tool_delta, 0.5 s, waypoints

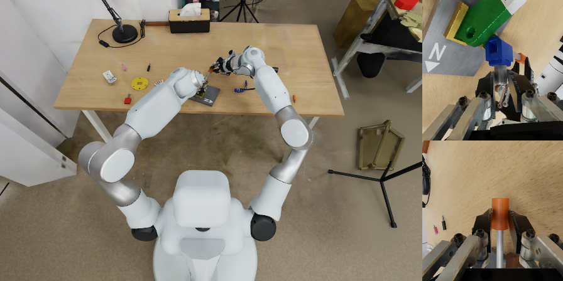R 13 831 864, -55 66 51, 63 73 -26, 20. L -22 789 735, 24 70 67, -34 -59 74, 15. Camera 877, 1 88 48, 100 -1 0

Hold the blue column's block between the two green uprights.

R500500500500500500489 L499498495501500500485
